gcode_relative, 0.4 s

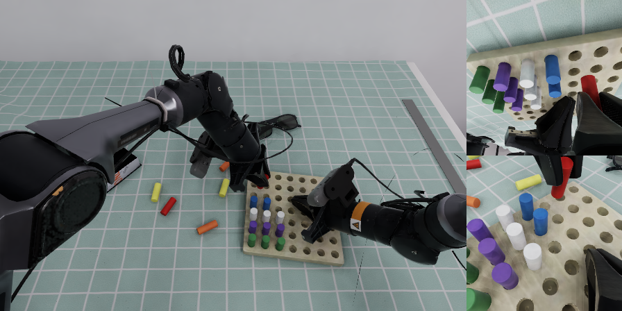R 331 -114 25, 58 60 -55, 71 -70 -1, 0. L 360 -38 69, -10 -48 -87, 96 -26 3, 12. Camera 25 32 554, 63 -2 -78, -2 -100 2

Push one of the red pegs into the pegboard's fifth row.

T1 G91 G1 X0.6 Y-0.2 Z0.0
T2 G91 G1 X-1.1 Y-2.9 Z-4.9 A0.0 B0.0 C0.0 S0.0
